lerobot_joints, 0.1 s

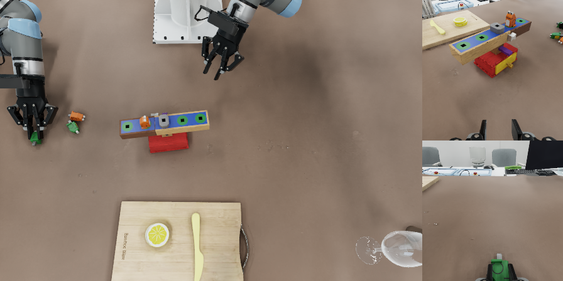R joints 19 -94 87 -27 47 73, 479 -467 19, 84 -2 -54, -3 -100 0, 24. L joints -6 -110 -103 -133 -62 -41, 317 64 88, 54 -42 -73, -61 -79 0, 38. Camera 848 10 803, -39 5 -92, 5 100 4
{"right_j1.pos": 19.1, "right_j2.pos": -93.7, "right_j3.pos": 87.2, "right_j4.pos": -27.2, "right_j5.pos": 46.8, "right_j6.pos": 73.4, "right_grip.pos": 28, "left_j1.pos": -6.3, "left_j2.pos": -109.9, "left_j3.pos": -103.4, "left_j4.pos": -133.5, "left_j5.pos": -62.0, "left_j6.pos": -41.3, "left_grip.pos": 43}

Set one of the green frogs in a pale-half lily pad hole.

{"right_j1.pos": 20.4, "right_j2.pos": -96.9, "right_j3.pos": 94.1, "right_j4.pos": -30.2, "right_j5.pos": 47.8, "right_j6.pos": 72.4, "right_grip.pos": 0, "left_j1.pos": -6.3, "left_j2.pos": -109.9, "left_j3.pos": -103.4, "left_j4.pos": -133.5, "left_j5.pos": -62.0, "left_j6.pos": -41.3, "left_grip.pos": 43}
